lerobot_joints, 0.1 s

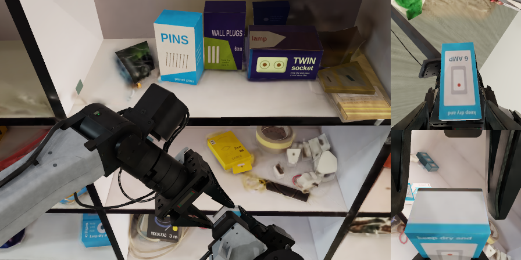R joints 70 57 26 15 44 -28, 215 -35 213, 89 41 -20, 44 -64 63, 25. L joints -35 85 83 -63 41 -66, 202 0 253, -13 -72 -68, 41 -66 62, 47. Camera -80 1 728, 70 7 -71, 7 -100 -3
{"right_j1.pos": 69.9, "right_j2.pos": 57.1, "right_j3.pos": 25.7, "right_j4.pos": 15.5, "right_j5.pos": 43.8, "right_j6.pos": -28.5, "right_grip.pos": 25, "left_j1.pos": -35.3, "left_j2.pos": 84.7, "left_j3.pos": 82.5, "left_j4.pos": -63.0, "left_j5.pos": 41.2, "left_j6.pos": -66.4, "left_grip.pos": 47}

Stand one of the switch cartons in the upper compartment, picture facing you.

{"right_j1.pos": 69.3, "right_j2.pos": 57.7, "right_j3.pos": 27.4, "right_j4.pos": 11.7, "right_j5.pos": 44.6, "right_j6.pos": -25.8, "right_grip.pos": 0, "left_j1.pos": -31.3, "left_j2.pos": 83.9, "left_j3.pos": 85.0, "left_j4.pos": -67.9, "left_j5.pos": 40.3, "left_j6.pos": -57.9, "left_grip.pos": 48}
